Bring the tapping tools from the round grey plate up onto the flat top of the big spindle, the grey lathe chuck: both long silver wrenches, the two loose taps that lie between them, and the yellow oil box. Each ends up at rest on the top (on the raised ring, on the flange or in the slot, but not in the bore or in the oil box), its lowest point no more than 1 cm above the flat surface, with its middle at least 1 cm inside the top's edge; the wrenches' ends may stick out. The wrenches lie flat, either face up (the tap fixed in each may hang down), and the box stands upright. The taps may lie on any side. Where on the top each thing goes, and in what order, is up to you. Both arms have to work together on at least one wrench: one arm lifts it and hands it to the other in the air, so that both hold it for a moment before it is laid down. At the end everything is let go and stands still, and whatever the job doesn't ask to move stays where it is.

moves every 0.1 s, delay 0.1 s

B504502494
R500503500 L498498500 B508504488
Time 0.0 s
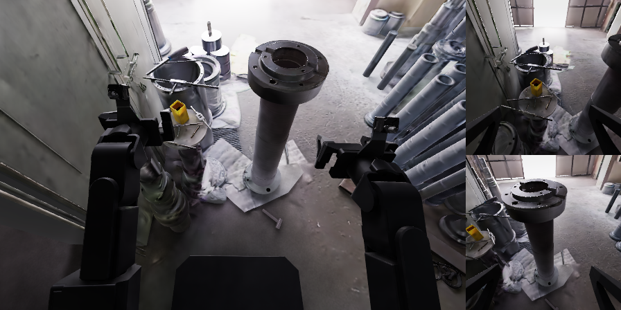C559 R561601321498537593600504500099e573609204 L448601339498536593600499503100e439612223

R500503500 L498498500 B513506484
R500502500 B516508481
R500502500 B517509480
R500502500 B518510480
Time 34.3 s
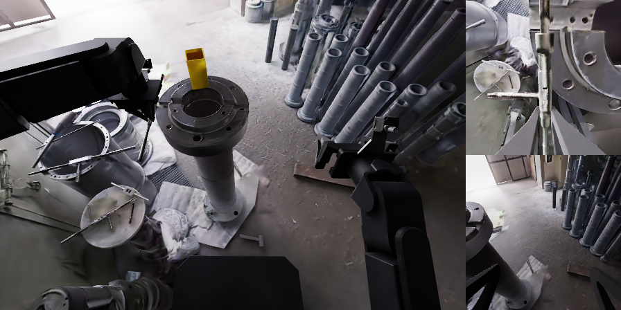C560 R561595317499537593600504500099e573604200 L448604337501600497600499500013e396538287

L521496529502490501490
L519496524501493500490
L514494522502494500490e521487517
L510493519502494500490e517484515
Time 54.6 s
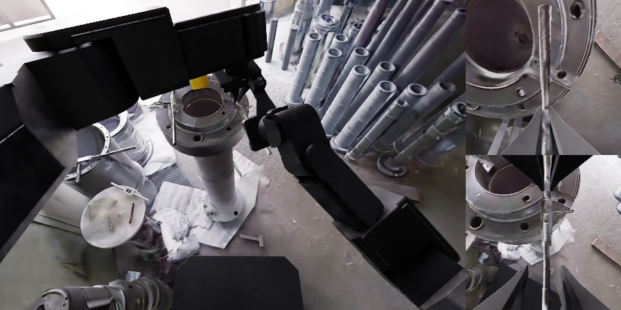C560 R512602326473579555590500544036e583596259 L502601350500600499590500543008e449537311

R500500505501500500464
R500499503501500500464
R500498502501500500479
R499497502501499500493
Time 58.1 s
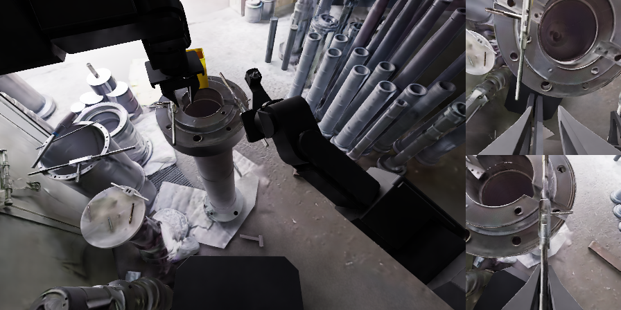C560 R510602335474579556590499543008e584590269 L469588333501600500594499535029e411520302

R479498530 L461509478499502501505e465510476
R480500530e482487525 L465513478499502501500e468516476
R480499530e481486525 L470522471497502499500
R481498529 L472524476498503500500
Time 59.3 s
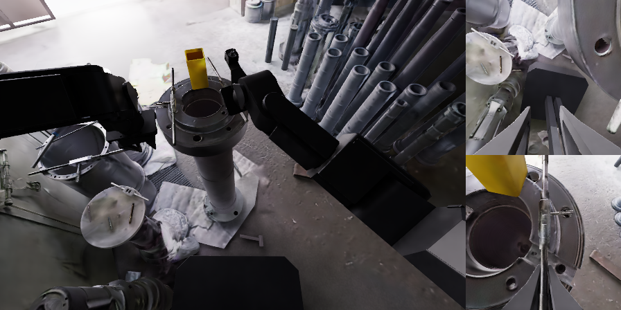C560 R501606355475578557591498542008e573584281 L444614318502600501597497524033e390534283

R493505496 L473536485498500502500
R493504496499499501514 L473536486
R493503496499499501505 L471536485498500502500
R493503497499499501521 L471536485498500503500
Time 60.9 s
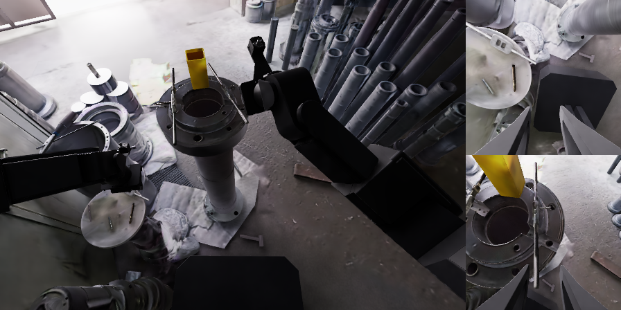C560 R511591344472572564592503538036e585585275 L422657308502600502599498515033e387552271

R537477492510507500511e529496487 L478538482497501502500
R530477493509505500516e524494491 L480537485498502502500
R526478495509504499511 L480537486499502502500e508523492
R521481495508504500507 L478537485499502502500e509524491
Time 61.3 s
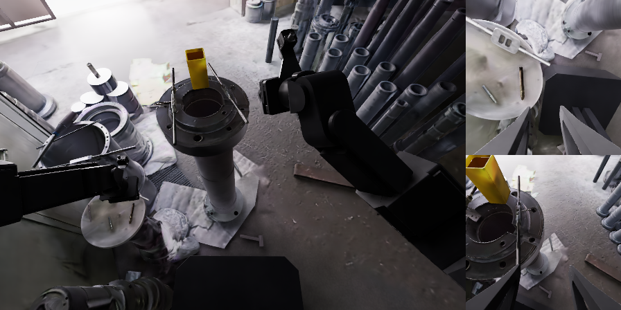C560 R523584341475565572595502532058e594584270 L414672303501600501599499510033e390558269

R518487497506504499500 L484526487
R520486497506504499511 L482524493
R522483497507505499511 L483528493500501501500
R526482495508505499506 L481534488
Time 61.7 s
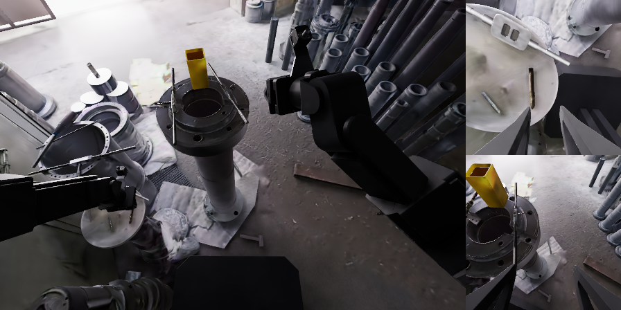C560 R528580339476562575596502529069e597584268 L409682301502600501600498509033e393565268

R520486497507504499500 L484526486498501502500
R522485496507505499511 L487512492
R523483496507505500511e517493493 L491503497
R524482495507505499506e519491492 L496501497
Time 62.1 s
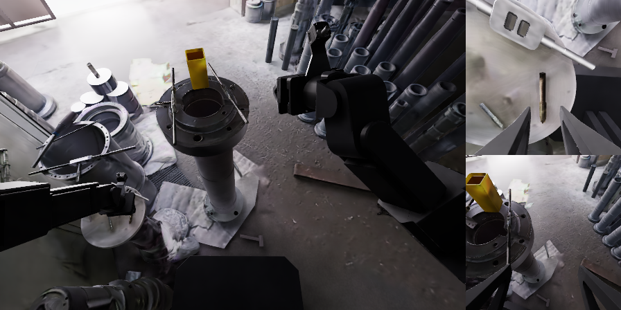C560 R533577337478558578597502525076e601584265 L406688299501600500600499509033e397569268

R517486496505503498500 L498501496
R511487497506502499511 L499501497
R513487498506502499511 L499501496
R516489497505503499506 L499501496
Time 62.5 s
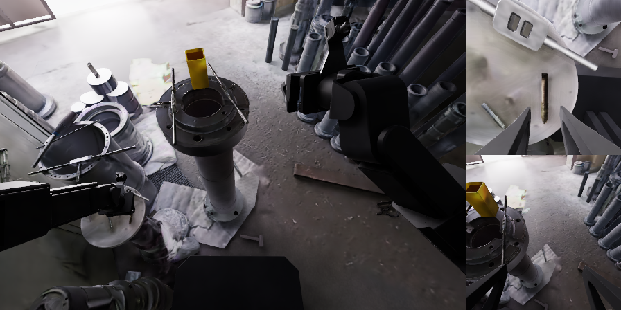C560 R537574336480554581597501523089e605582264 L406688299500600500600500509033e397569268

R515489498504503499500 L499501496
R512491497504503499500 L499501497
R513490497504503499500
R513491497504503499500
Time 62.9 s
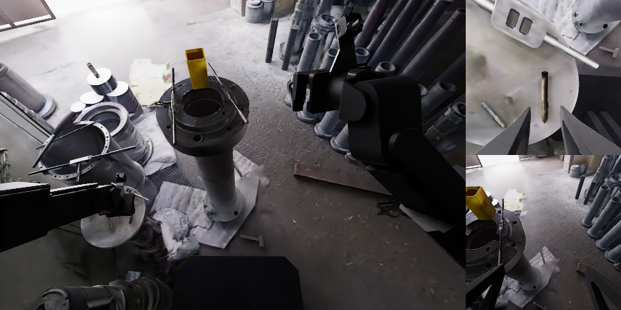C560 R540572335481553583598502522089e607581262 L406688298500600500600500508033e397570268

R512490499505503499500
R508493499504502499500
R507494499503502499500
R507494500503502498500e505495500
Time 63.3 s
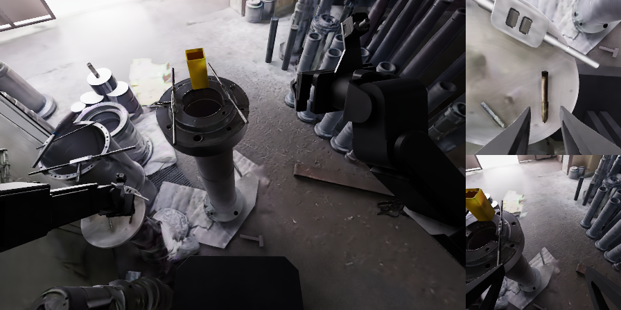C560 R541571335481552583598502521089e608581261 L406688298500600500600500508033e397570268

R507494500503502498500e506495500
R506493500503501498500
R503494500503501499500
R502496500
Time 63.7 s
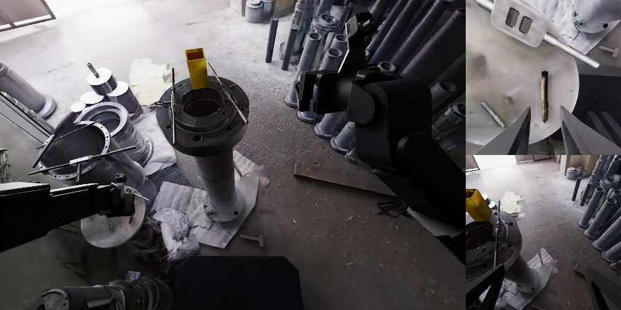C560 R543571335483551584598501520089e609580261 L406688298500600500600500508033e397570268

R502498501
hold
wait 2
L500504501
L500508501
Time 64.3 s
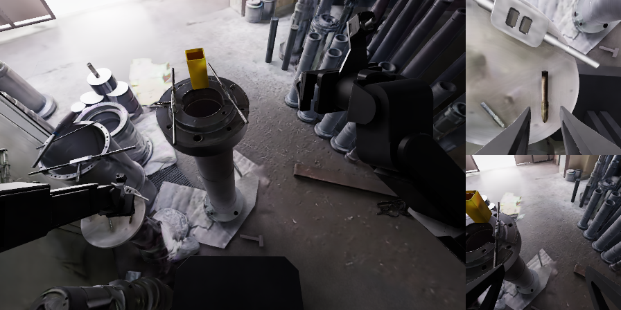C560 R543570335483550585598500519089e609580261 L405689298501600500600499508033e397570268

L501510502
L506510503500499500500
L507509503
L506508502
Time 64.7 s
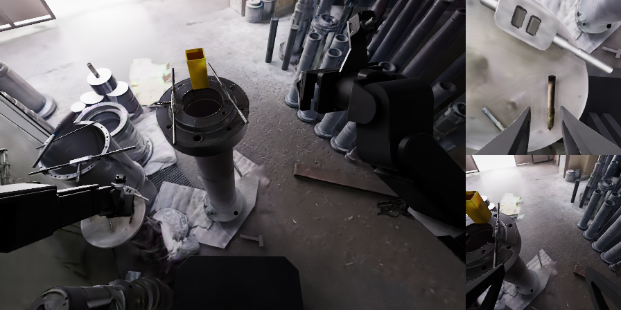C560 R543570335483550585598500519089e609580261 L404692298499600500600501509033e400572268

L505506501
L505504502
L506504502
L507503503
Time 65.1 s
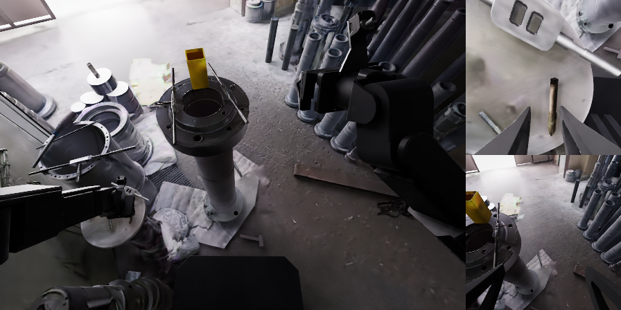C560 R543570335483550585598500519089e609580261 L403693298499600500600501509033e401574269

L508502502
L507501503
L507501503
L506501502
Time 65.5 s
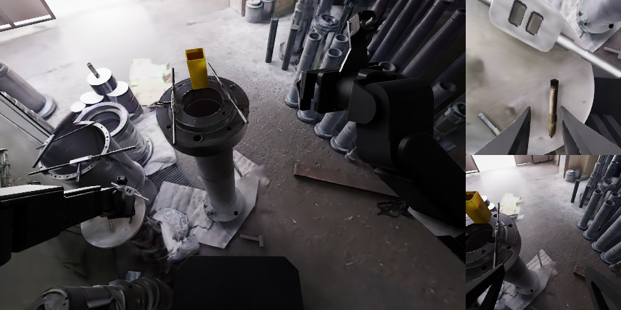C560 R543570335483550585598500519089e609580261 L404694298499600500600501509033e402574269

L504501501
hold
hold
hold
L500500500500500500467
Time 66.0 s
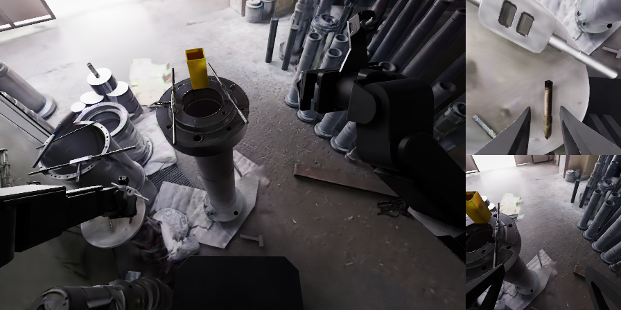C560 R543570335483550585598500519089e609580261 L405694298499600500600501509033e402574269

L500500500500500500467
L500500500500500500481
L500500500500500500491
L501500500500500500491
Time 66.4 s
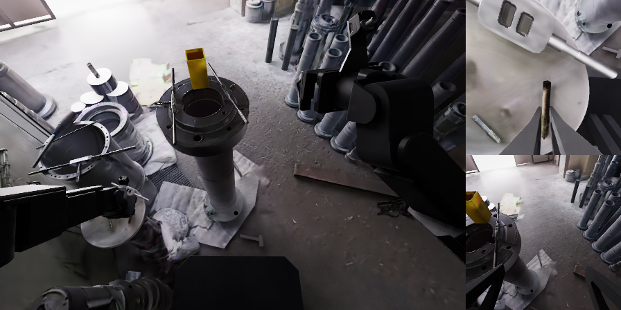C560 R543570335483550585598500519089e609580261 L405694298499600500600501509010e402574269

L500500500500500500491
L499496502
L497493504
L497480505
L498469503
L498450505
L496438508502502499491
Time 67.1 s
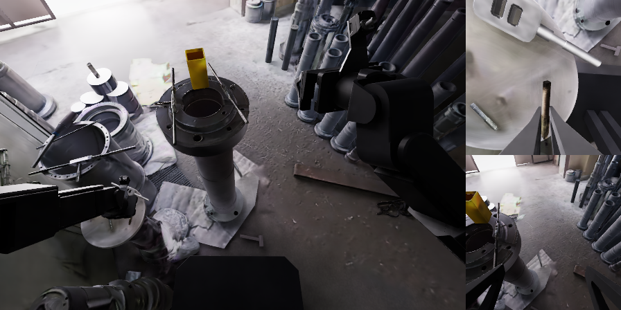C560 R543570335483550585598500519089e609580261 L406686297498600498600502510010e396568268

L509435510502506498491
L520437510501509498491e471462489
L532442511501513496491e479469493
L535443514502513496491
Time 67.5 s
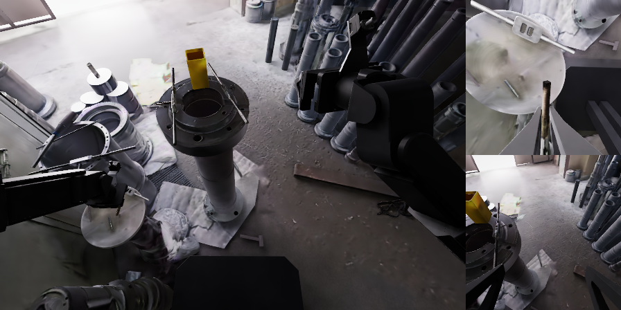C560 R543570335483550585598500519089e609580261 L411664299499600497600501499010e385554266

L530442517503514499491
L531443516502515498491
L530446511501516498491
L528446512502515499491
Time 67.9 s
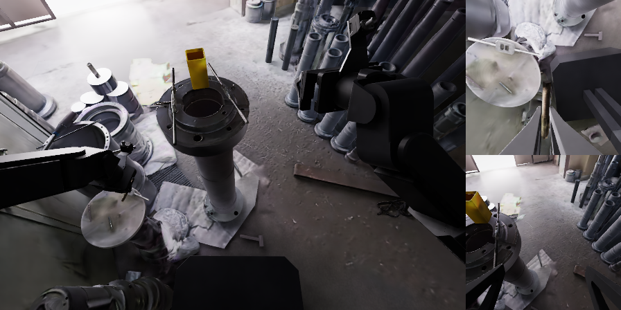C560 R543570335483550585598500519089e609580261 L424644306500600498598499479010e382545268

L528445512502515500491e495480503
L528445511502515500491e497482503
L530446513502514498491
L531443519503515498491
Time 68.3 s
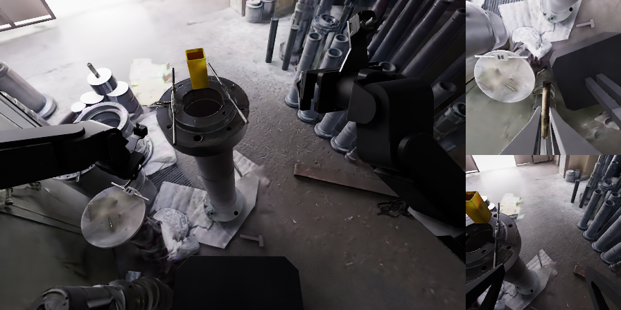C560 R543570335483550585598500519089e609580261 L434626309499600496591500459010e382538271

L532444519503515498491
L536446517503515499491
L541453517503516498491
L542459518504516498491
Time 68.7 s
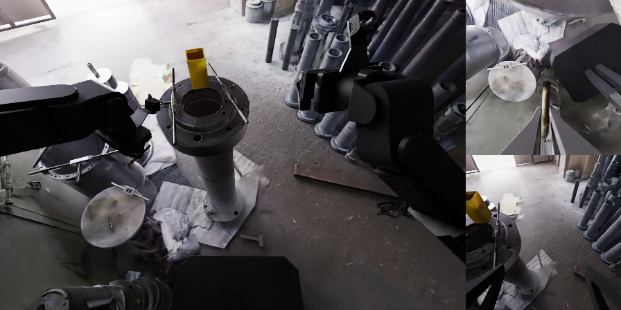C560 R543570335483550585598500519089e609580261 L446607315499600497582499442010e385532277

L536470516503513499491
L535477515502511499491
L533484515501510499491e524482527
L533487517502510499491e527479529
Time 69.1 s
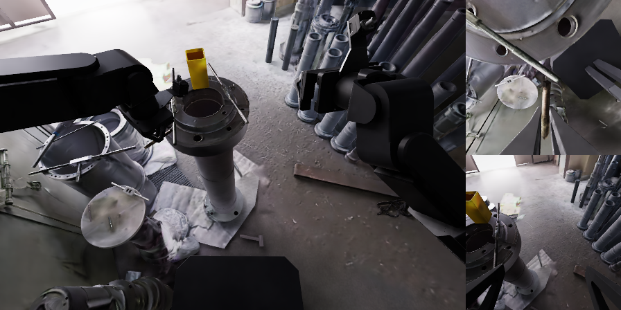C560 R543570335483550585598500519089e609580261 L461598319502600498570497429010e393529287

L527491518502509502491
L529497515501508501491
L530500515500508501491
L531499516500508501491e533485524
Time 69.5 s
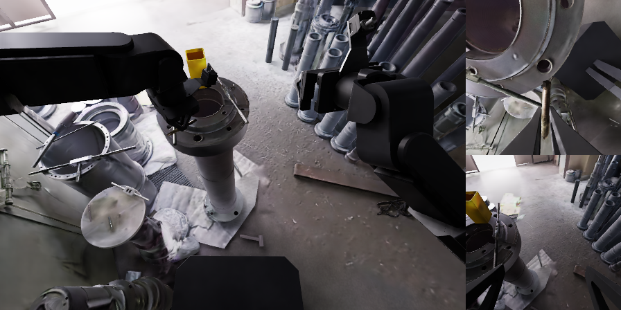C560 R543570335483550585598500519089e609580261 L474597325501600499560499420010e404525297

L531498518501507501491e535482523
L528498520502508502491
L525511515501505501491
L517519513
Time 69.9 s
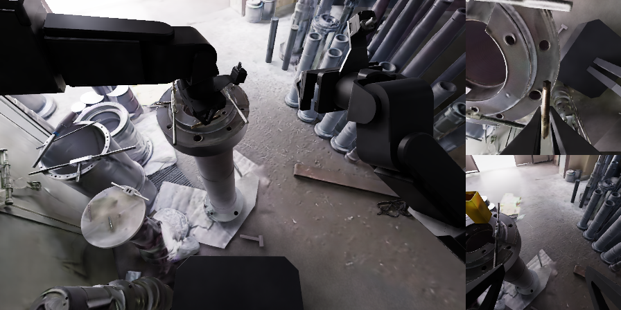C560 R543570335483550585598500519089e609580261 L487598330501600499551499414010e417523304

L512520510500500501491e522501509
L508520506e519500508
L505513505500501502491
L502510504
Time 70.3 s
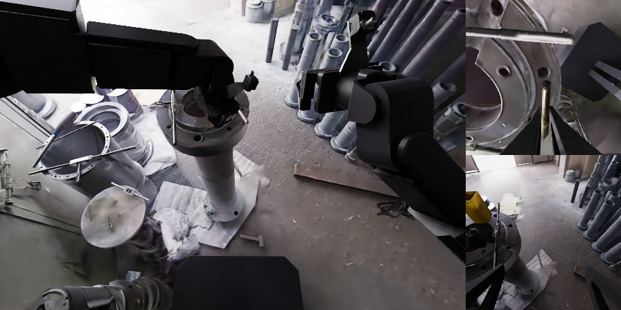C560 R543570335483550585598500519089e609580261 L491605332500600499550499414010e424524307

L499510502
L496510501
L497510500
L499509500
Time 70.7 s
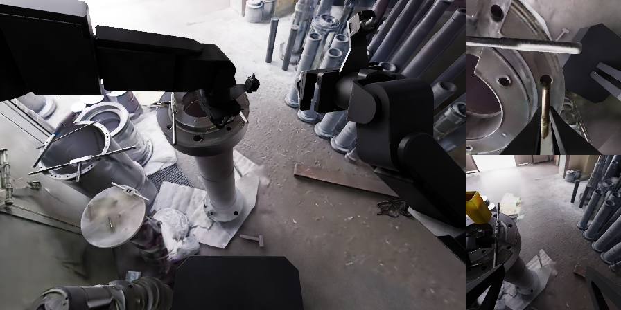C560 R543570335483550585598500519089e609580261 L492608333501600500550499414010e426525308

L499509500
L499509500
L498506500e504498501
L498503501e503496501
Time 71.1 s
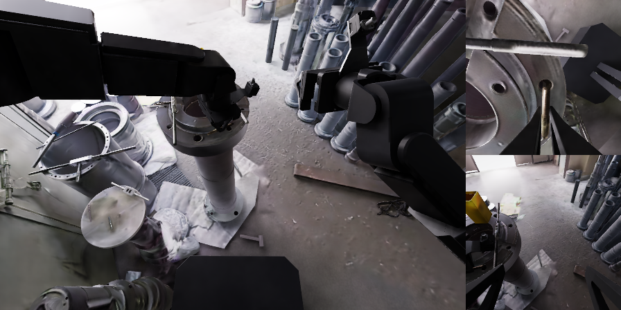C560 R543570335483550585598500519089e609580261 L492611333501600500550500413010e426527308

L498500501
L499499501
L499498501
L499498501
L499498501
L499498502
L499498501
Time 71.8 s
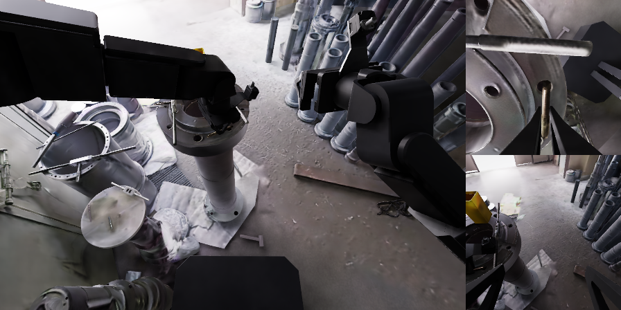C560 R543570335483550585598500519089e609580261 L491612333500600499550500413009e427527308

hold
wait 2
L500500500500500500514
L500500500500500500511
L500500500500500500509
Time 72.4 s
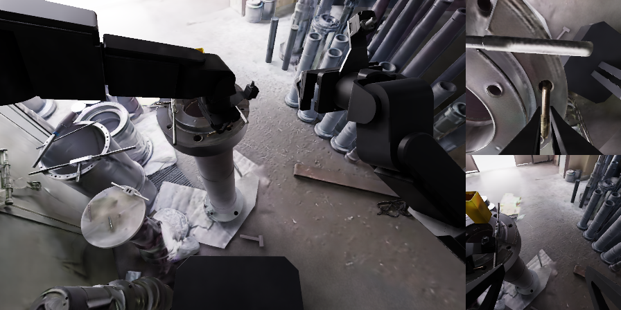C560 R543570335483550585598500519089e609580261 L491612333500600500550500413019e427527308

hold
hold
hold
L500488500
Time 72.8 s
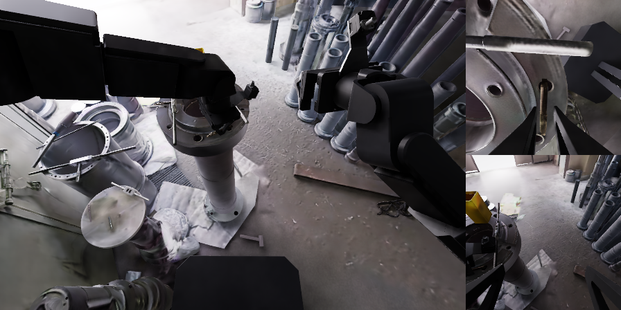C560 R543570335483550585598500519089e609580261 L491612333500600500550500413019e427525308

L500476500
L495460500501502499500
L490453494501504499500
L476467492501506499500
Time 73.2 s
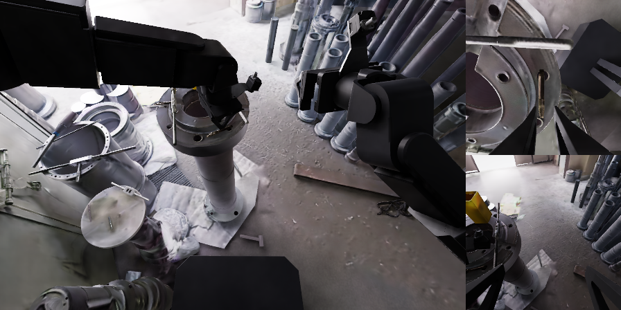C560 R543570335483550585598500519089e609580261 L491602332498600499548500412019e425521308

L468485488501508498500
L463499485500508499500
L463501483500509500500e469490483
L463504483499509501500e472490483
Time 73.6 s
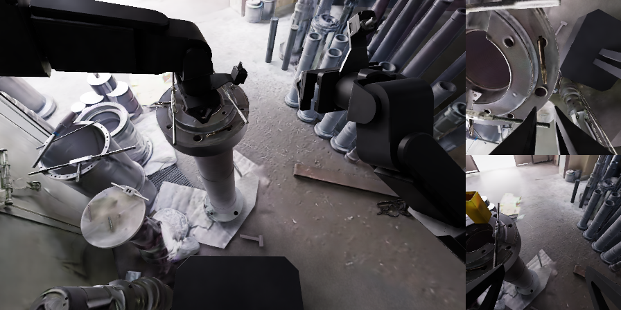C560 R543570335483550585598500519089e609580261 L479596327501600499536499407019e413514302

L463501485500510501500
L464504486501509500505
L463509485500509500505
L465513484499510500506
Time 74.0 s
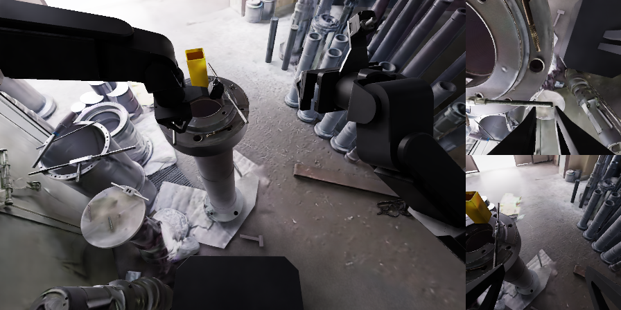C560 R543570335483550585598500519089e609580261 L468597323500600500522500402022e404512297

L466515486500509500500
L468520485500509500500
L469523485499509501500
L472527484498508501505e483519485
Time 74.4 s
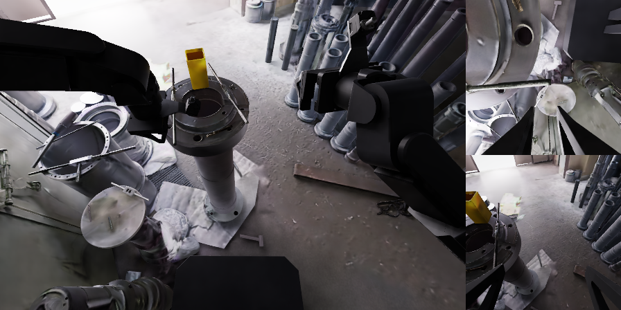C560 R543570335483550585598500519089e609580261 L455603319501600502503502400026e396513291

L473530486498508501505e484522486
L474531488499506499506
L474527494501506500500
L473528491499506501500
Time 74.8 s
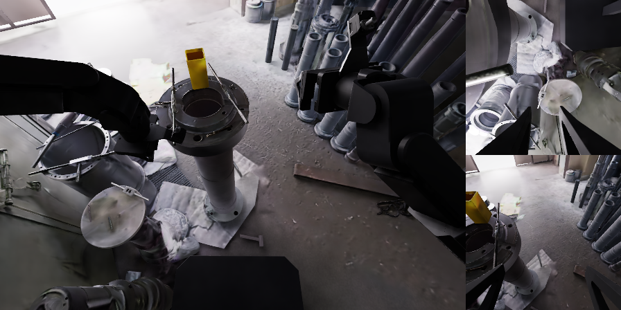C560 R543570335483550585598500519089e609580261 L447614314501600501488501401033e392519288

L472530489499507501500
L470531488499507501500
L469531486498506502500e489518487
L469531487498507502500e490519487
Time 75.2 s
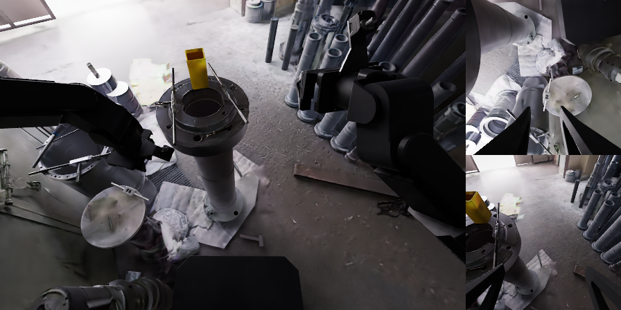C560 R543570335483550585598500519089e609580261 L439625310500600501473501404033e390524285

L473531489499506500500
L473527492500506501500
L472528490500507501500
L470530487499507501500
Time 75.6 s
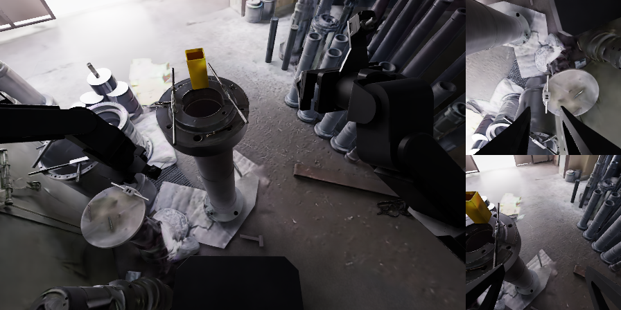C560 R543570335483550585598500519089e609580261 L432636309502600502460503408033e389529283

L468531483498506502500
L467531485499507503500
L469530485499507502500e494518488
L469530484498507502500e494520487
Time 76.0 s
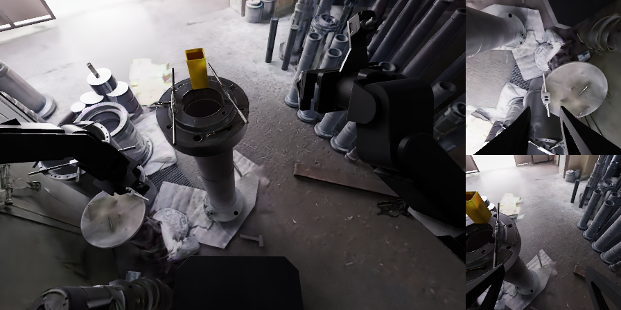C560 R543570335483550585598500519089e609580261 L423647304501600501447502416033e389534282

L471530485498506501500
L469527491500506502500
L470528489500507502500
L471532482499508502500
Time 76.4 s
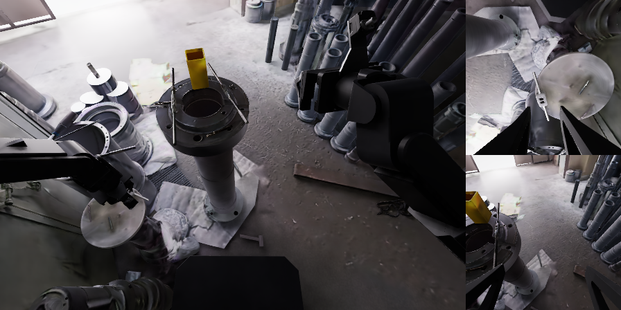C560 R543570335483550585598500519089e609580261 L414657302502600502437503422033e388541279

L470532482498508503500e499522489
L472531485498509503500e500524488
L478530488500507500500
L476529492501509501500
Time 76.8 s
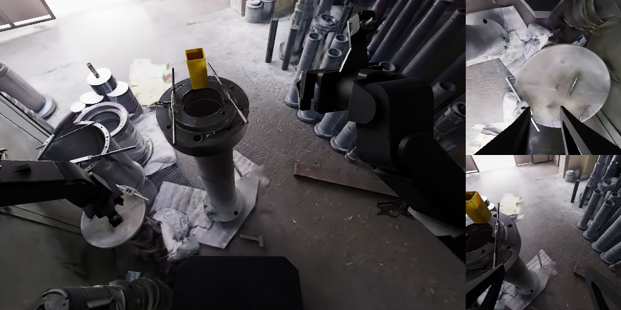C560 R543570335483550585598500519089e609580261 L404669296501600501427501431033e389548276

L475531490499510502500
L475532486498509502500
L480523488499506502500e504521491
L481519490499505503500e502518489
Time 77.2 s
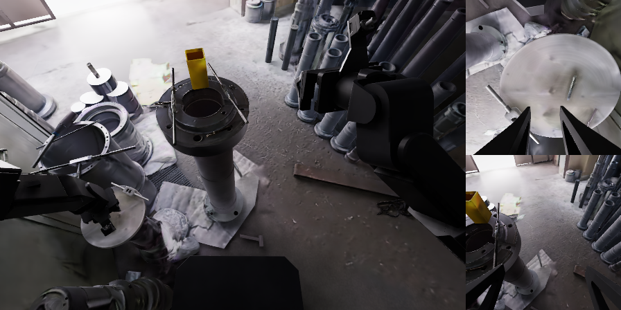C560 R543570335483550585598500519089e609580261 L397679293500600500418500443033e392555275

L486517493500503501500
L485516495501504502500
L490513496500504501500
L492512493499504501500
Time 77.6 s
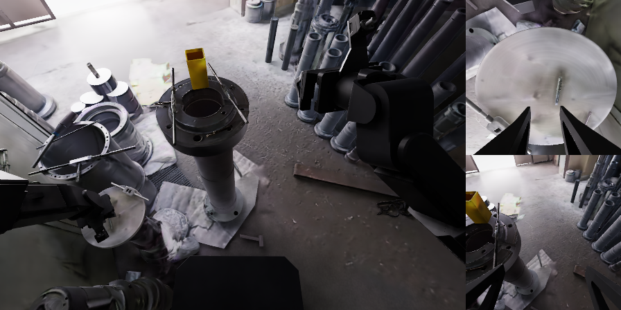C560 R543570335483550585598500519089e609580261 L392684292501600501416501446033e393560273

L492510494500503501500
L493510493
L494510492498503501500
L495509493499503501500
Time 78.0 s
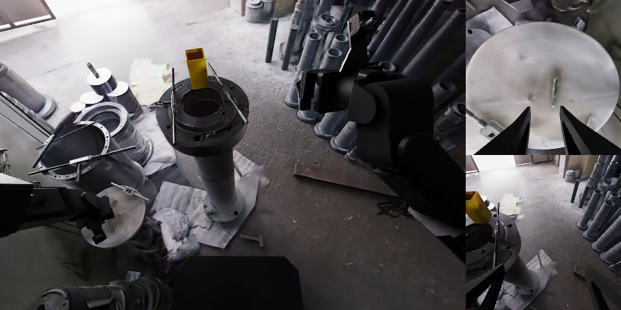C560 R543570335483550585598500519089e609580261 L390686291501600501414501449033e395563272

L495509493499503501500e502510493
L496507492
L498505495
L501502500
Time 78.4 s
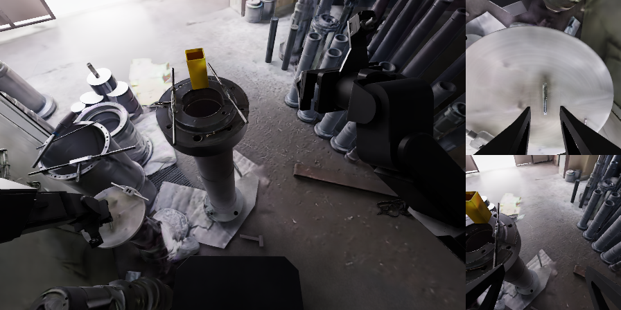C560 R543570335483550585598500519089e609580261 L388688289499600500412499452033e396565271

L502502499
L502502499
L503502499
L502502498
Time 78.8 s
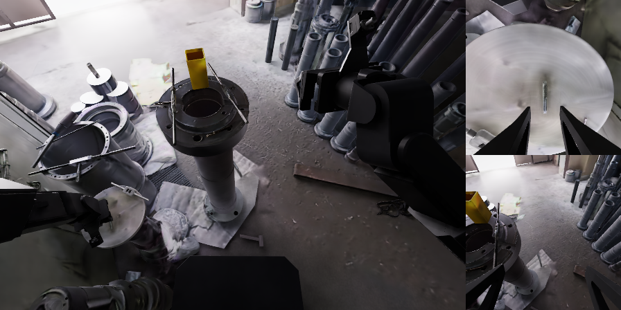C560 R543570335483550585598500519089e609580261 L388688290499600500413499452033e396565271

L501502498
hold
hold
hold
